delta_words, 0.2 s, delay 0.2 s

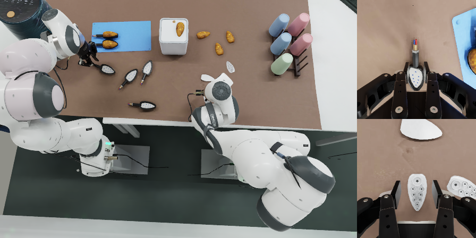R 155 1100 415, -1 94 34, 100 1 2, 49. L -430 1092 580, 17 98 -6, 36 0 93, 30. Camera 1145, 0 97 24, 100 0 0

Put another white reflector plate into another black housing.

R right 1 down 14 tipaway 0 open 1 L right 1 down 15 near 1 tipaway 0 close 1
